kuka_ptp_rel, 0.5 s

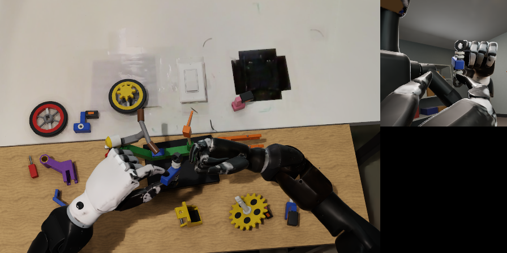R joints -40 -27 39 12 71 3 41, 378 -33 267, -51 59 62, 69 72 -13, 31, tips 16 86 170, 14 134 189, 6 91 124, -8 97 116, -31 110 118. L joints -28 28 -17 -28 21 -10 -7, 352 33 302, 11 -96 -26, 45 -19 87, 15, tips -11 100 162, -12 142 168, -3 110 116, 11 112 111, 35 114 109. Camera 139 15 1118, 35 -4 -94, -12 -99 0

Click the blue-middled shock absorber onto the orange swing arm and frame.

R: PTP_REL {A1 0.04, A2 0.13, A3 0.00, A4 -0.03, A5 0.25, A6 0.07, A7 0.04}
R: GRIP(38.3)
L: PTP_REL {A1 6.27, A2 5.28, A3 7.53, A4 -5.48, A5 -1.68, A6 9.46, A7 0.16}
L: GRIP(0.0)
